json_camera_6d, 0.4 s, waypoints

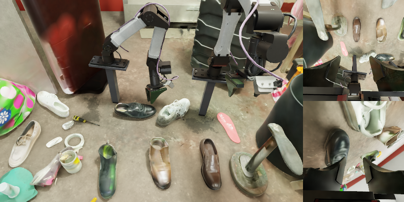R -1 -4 1213, 11 94 31, 33 26 -91, 51. L 323 -24 723, 0 91 41, -100 1 -1, 86. Camera 1019, 0 -67 -74
{"right": {"position": [-0.001, -0.004, 1.213], "rotation": [0.939, -0.203, 0.279, 0.327, 0.262, -0.908], "gripper": 0.051}, "left": {"position": [0.323, -0.024, 0.723], "rotation": [0.008, 0.410, -0.912, -1.000, 0.008, -0.006], "gripper": 0.086}}

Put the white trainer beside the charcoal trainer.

{"right": {"position": [0.035, -0.012, 1.211], "rotation": [0.790, -0.521, 0.322, 0.565, 0.418, -0.711], "gripper": 0.050}, "left": {"position": [0.323, -0.024, 0.723], "rotation": [0.007, 0.411, -0.912, -1.000, 0.008, -0.004], "gripper": 0.087}}
